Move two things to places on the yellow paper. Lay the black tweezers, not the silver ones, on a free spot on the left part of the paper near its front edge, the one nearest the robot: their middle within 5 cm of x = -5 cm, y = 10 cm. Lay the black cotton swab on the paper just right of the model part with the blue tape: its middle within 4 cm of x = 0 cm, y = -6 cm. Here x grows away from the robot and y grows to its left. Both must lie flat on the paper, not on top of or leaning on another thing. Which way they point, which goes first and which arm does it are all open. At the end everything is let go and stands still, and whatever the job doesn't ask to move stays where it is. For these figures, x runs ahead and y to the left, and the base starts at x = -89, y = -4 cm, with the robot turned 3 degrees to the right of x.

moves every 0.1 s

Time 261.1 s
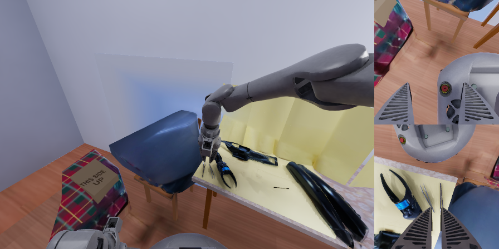C530 R527640398506598519404500529020e576526325 L431704324500595533600500500118e426601222 E500530

R522486494499512502500
R517494496499509502500e518498495
R515499495499507502500e515501495
R513500493499507502500
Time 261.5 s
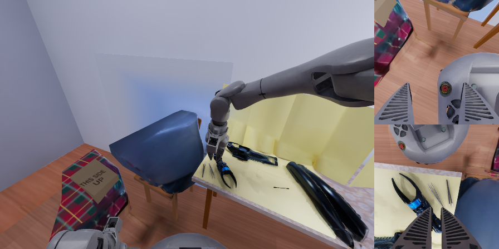C530 R534637396506598518409498541020e583524323 L431704324500595533600500500118e426601222 E500530

R514501492498507501500
R512499495498506501500
R512500496499506501500
R513500495499507501500
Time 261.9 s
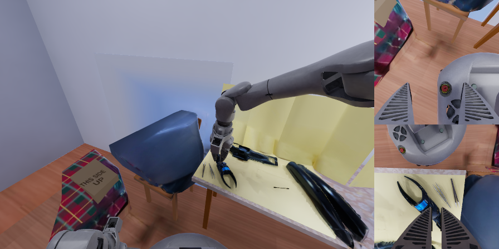C530 R539637395506598516413497548020e587523321 L431704324500595533600500500118e426601222 E500530

R514500494499507501500
R514499494498507501500
R514499494498507502500
R512500495499506501500
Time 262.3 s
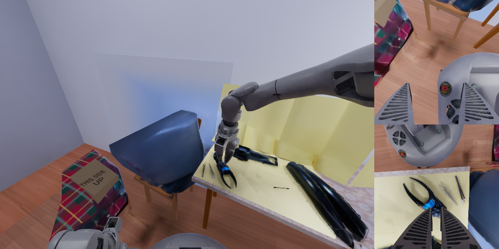C530 R544637393506599515417496556020e591523319 L431704324500595533600500500118e426601222 E500530

R512500495499506501500
R512499494499506501500
R515499494499507501500
R514500494498507502500
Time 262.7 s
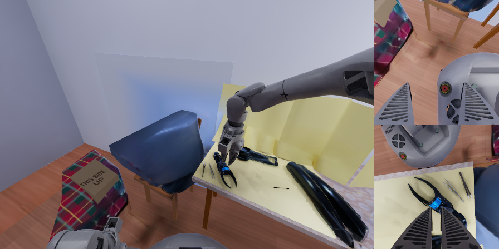C530 R550637391505599513422496563020e595522317 L431704324500595533600500500118e426601222 E500530

R514500494498507502500
R512500495499506501500
R512499495499506501500
R513499494498507501500
